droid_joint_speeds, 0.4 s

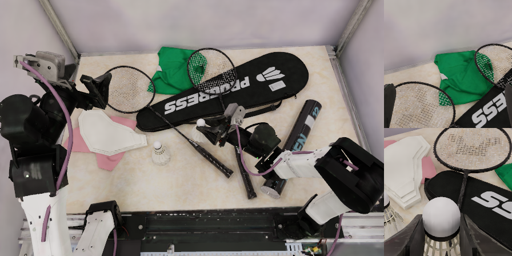R joints 43 87 26 69 -17 1, 271 16 196, 50 86 11, 87 -50 -1, 24. L joints 8 44 75 -25 25 0, 256 271 471, 96 -29 8, -28 -96 -3, 86. Camera -158 20 953, 48 3 -88, 0 -100 -4

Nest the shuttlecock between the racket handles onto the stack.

[0.13, 0.09, 0.10, -0.02, 0.18, -0.03, 0.79, 0.00, 0.00, 0.00, 0.00, 0.00, 0.00, 0.00]
